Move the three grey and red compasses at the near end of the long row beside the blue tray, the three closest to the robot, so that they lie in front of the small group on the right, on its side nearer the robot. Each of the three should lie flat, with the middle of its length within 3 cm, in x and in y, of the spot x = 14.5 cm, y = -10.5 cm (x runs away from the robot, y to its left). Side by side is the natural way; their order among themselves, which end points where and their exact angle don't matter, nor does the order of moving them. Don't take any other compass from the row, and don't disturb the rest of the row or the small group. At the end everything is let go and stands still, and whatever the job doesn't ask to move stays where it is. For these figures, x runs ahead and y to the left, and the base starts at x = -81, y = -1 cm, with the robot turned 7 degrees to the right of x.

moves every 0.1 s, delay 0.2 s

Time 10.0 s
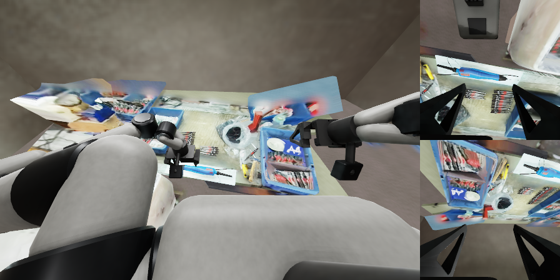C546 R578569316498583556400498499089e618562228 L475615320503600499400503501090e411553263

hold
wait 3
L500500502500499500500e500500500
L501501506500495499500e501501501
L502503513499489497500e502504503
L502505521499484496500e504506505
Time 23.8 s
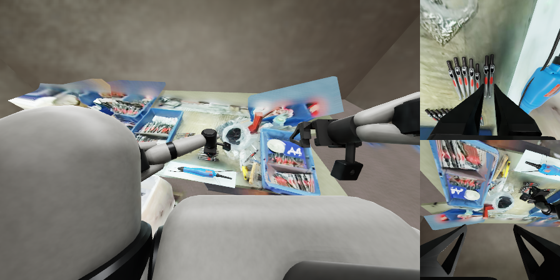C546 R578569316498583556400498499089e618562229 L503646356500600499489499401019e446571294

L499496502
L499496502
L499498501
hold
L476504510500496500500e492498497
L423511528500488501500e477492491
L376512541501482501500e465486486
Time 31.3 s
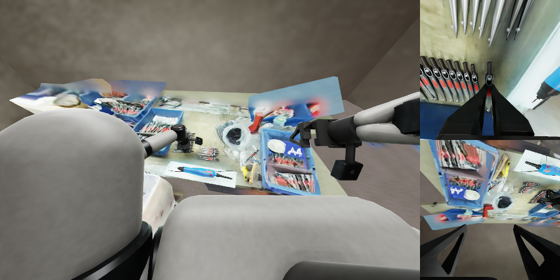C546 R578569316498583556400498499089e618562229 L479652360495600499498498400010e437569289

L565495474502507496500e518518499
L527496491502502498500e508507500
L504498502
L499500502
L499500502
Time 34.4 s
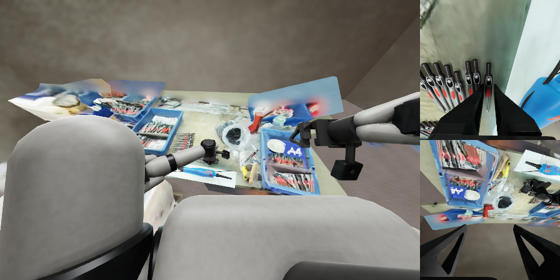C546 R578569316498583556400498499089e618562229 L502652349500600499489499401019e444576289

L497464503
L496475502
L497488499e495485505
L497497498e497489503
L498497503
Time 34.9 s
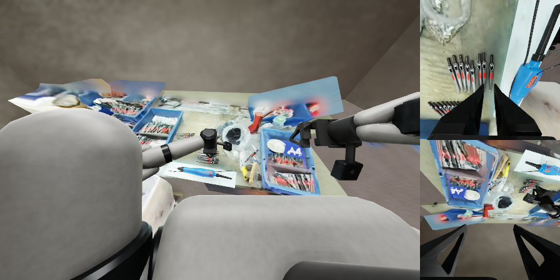C546 R578569316498583556400498499089e618562229 L503640349501600498488498401019e442570291

L496498503
L497499502
L497498502
L498498502
L499499501
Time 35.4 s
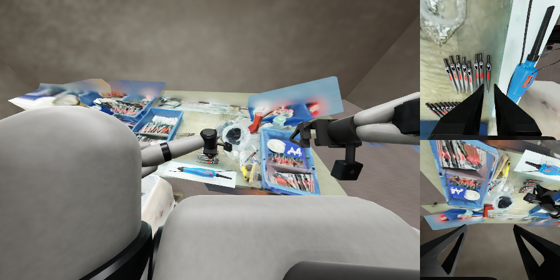C546 R578569316498583556400498499089e618562229 L502639349500600499488499401019e441569292

hold
hold
hold
hold
hold
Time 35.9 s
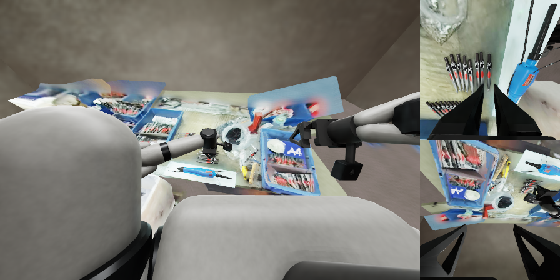C546 R578569316498583556400498499089e618562229 L502639349500600499489499401019e441569292

hold
hold
hold
hold
hold
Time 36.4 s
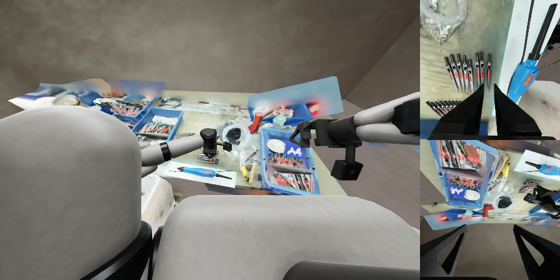C546 R578569316498583556400498499089e618562229 L502639349500600499489499401019e441569292

hold
hold
hold
hold
hold
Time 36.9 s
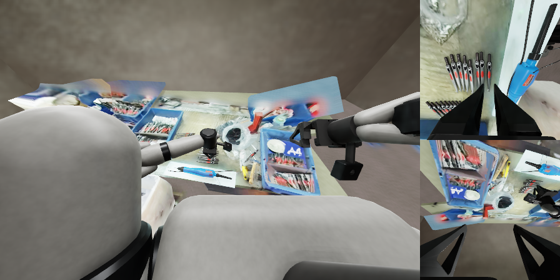C546 R578569316498583556400498499089e618562229 L502639349500600499489499401019e441569292

done
